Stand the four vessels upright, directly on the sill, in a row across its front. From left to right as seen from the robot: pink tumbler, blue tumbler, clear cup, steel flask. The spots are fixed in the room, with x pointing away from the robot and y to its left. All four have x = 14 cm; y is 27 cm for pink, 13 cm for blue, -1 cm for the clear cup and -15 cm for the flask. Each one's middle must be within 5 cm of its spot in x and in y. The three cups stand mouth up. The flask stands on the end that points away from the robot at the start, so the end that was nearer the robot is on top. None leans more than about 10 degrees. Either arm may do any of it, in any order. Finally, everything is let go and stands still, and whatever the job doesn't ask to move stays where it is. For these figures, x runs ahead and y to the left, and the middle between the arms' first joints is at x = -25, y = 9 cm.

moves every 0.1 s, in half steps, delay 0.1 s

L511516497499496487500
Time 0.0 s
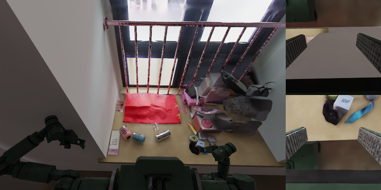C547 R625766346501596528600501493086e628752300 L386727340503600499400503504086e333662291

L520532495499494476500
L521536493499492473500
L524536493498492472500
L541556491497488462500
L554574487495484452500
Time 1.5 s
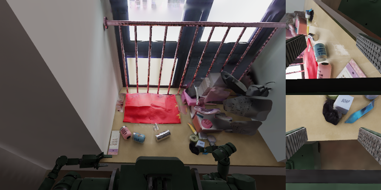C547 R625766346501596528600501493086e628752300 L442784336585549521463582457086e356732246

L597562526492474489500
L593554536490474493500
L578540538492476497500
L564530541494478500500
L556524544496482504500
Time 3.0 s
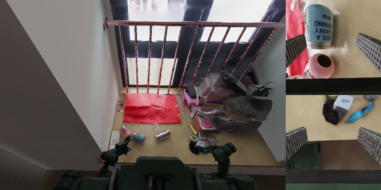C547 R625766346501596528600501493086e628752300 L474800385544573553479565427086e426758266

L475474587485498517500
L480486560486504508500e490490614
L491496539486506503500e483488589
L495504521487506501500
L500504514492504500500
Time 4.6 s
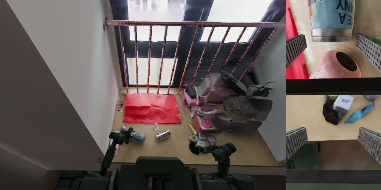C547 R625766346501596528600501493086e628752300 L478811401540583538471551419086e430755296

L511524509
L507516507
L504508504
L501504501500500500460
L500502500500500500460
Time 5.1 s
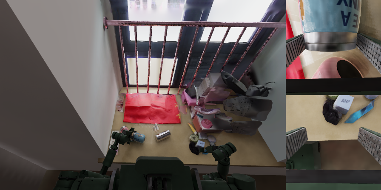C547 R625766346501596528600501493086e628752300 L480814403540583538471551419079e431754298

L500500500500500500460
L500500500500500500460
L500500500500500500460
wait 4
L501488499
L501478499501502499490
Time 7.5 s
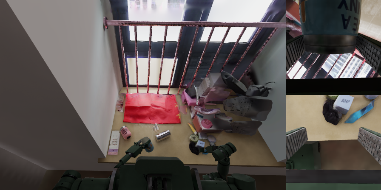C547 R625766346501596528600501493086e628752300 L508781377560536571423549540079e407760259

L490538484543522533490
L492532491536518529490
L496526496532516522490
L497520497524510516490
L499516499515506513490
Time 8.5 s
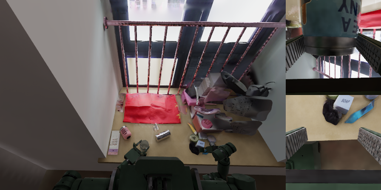C547 R625766346501596528600501493086e628752300 L506790374565524572426500567080e408757249

Le491502508
hold
hold
hold
hold
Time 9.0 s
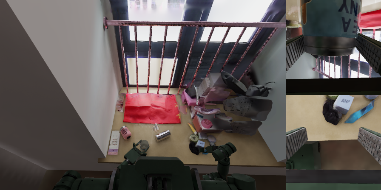C547 R625766346501596528600501493086e628752300 L506790374565524572426500567080e408757249

hold
hold
hold
hold
L500508503496500501490e487504512
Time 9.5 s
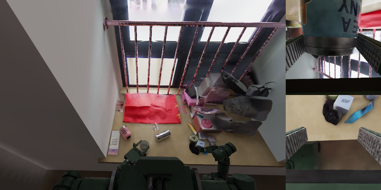C547 R625766346501596528600501493086e628752300 L506790374565524572426500567080e407757250

L500516503e481506521
L503514500497500503490
L500520503496500504490
L503512500
L500510500e514498492
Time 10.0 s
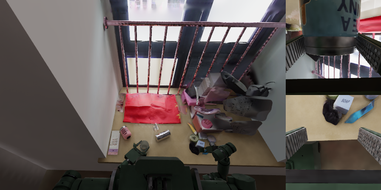C547 R625766346501596528600501493086e628752300 L507794375565528571426502567080e404758254

L500506500
hold
hold
hold
L500500500500500500514
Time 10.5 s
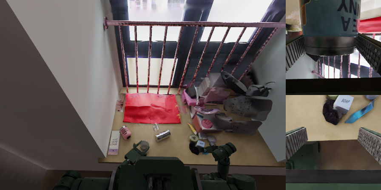C547 R625766346501596528600501493086e628752300 L507795375565528571426502567080e406758253

L500500500500500500506
L500500500500500500506
hold
hold
hold
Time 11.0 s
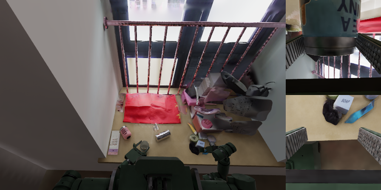C547 R625766346501596528600501493086e628752300 L507795375565528571426502567083e403758254

hold
L496492496
L492482491
L485466484e439498517
L478450477e426494521
L478448474
L479450473
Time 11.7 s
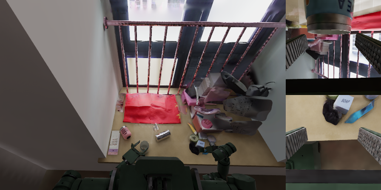C547 R625766346501596528600501493086e628752300 L502785370564528571425502566083e392757256

L485462481
L492478489
L496490496
hold
hold
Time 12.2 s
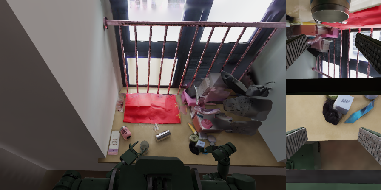C547 R625766346501596528600501493086e627752300 L499779368565528571426502567083e385756257

hold
R491500505501504501500
R480502511503510503500
R453506523503518506500
R431508532504526507500e467500506
R407512545505532509500e453502506
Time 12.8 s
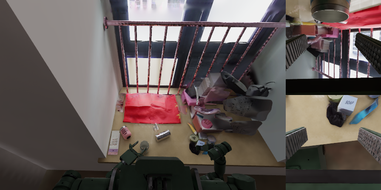C547 R615767351501595531598506479086e620752300 L499779368565528571426502567083e385756257

R391518551505534511500
R386520551505532511500
R386522551505532509500
R383528551505530509500
R386530551505530511500
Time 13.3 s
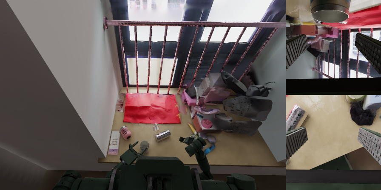C547 R584773367503593536585517449086e603752301 L499779368565528571426502567083e385756257

R389536551505532511500
R391540551505532509500
R397546552505534509500
R400552554505536511500
R420556549504532510500
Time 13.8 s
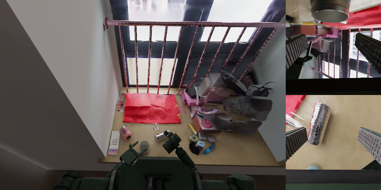C547 R554785382506591540560529426086e586748300 L499779368565528571426502567083e385756257

R437556544505530509500
R457548533504526507500
R474540522503520506500e501490518
R485530517503514503500e511496520
R495520513501508501500
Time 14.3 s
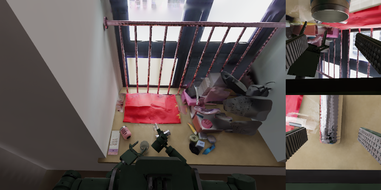C547 R543797391509590542541535416086e580745302 L499779368565528571426502567083e385756257

R496510507
hold
hold
hold
R497508506
R496518510
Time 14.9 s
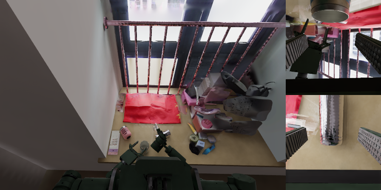C547 R542799392509590542539536415086e581744304 L499779368565528571426502567083e385756257

R498538518
R499556525
R504554524e518496522
R507548521e518496522
R510536519
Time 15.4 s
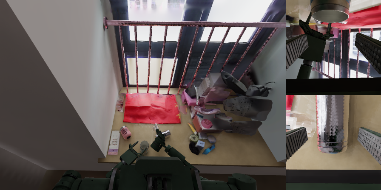C547 R542812398509590542539536415086e582743306 L499779368565528571426502567083e385756257

R505526511
R503516509
R501510504
R501504501500500500460
R500500500500500500460
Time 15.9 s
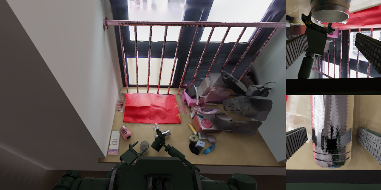C547 R543816400509590542539536415077e583743308 L499779368565528571426502567083e385756257

R500502500500500500460
R500502500500500500460
R500500500500500500460
R500500500500500500460
hold
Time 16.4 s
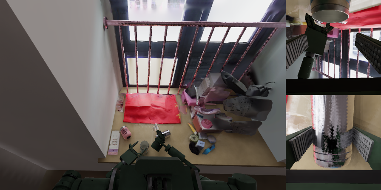C547 R542816400509590542539536415063e583743308 L499779368565528571426502567083e385756257

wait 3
R501484499
R501468499
R501446499499500501490
R503430497498500504490
R507408490494504520490
R515388481488508531490
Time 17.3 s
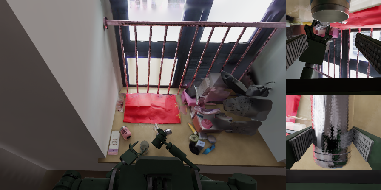C547 R544800398504592538535535413063e585742310 L499779368565528571426502567083e385756257

R523390472485512542490e536500523
R530400465482514553490e542506518
R538424464482514556490
R536442460482514559490
R538462458483516558490
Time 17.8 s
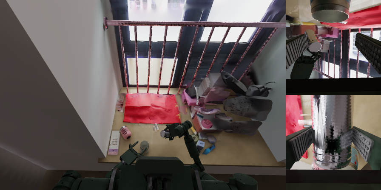C547 R552775387462589524508529405063e593746310 L499779368565528571426502567083e385756257

R538474458485516559490
R539490457486514561490
R541502458487516559490
R539516457489516561490
R539530457492516561490
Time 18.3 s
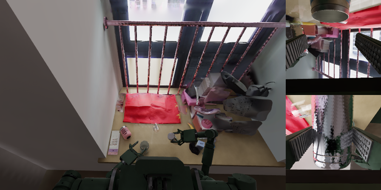C547 R562773376421557522482513403063e600754299 L499779368565528571426502567083e385756257

R536548463493514554490
R529562470495512544490
R517558481495508530490
R510552490497504517490
R506538494498502507490
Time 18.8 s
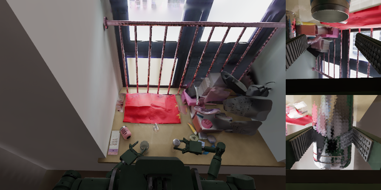C547 R568787369408526529470500404063e604759287 L499779368565528571426502567083e385756257

R503528497
R500514500
hold
hold
hold
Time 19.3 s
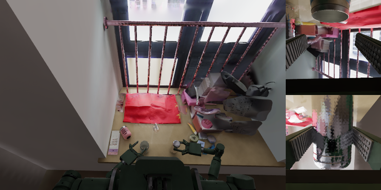C547 R569790369408526529470499405063e606759287 L499779368565528571426502567083e385756257

R500506500
R500512500
R501514499
R501514499
R500510500
R500508500
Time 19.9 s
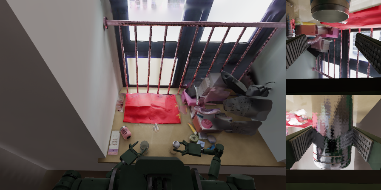C547 R569793369408526529470499405063e606759287 L499779368565528571426502567083e385756257

R500504500
hold
hold
hold
R500502500500500500523
R500502500500500500523
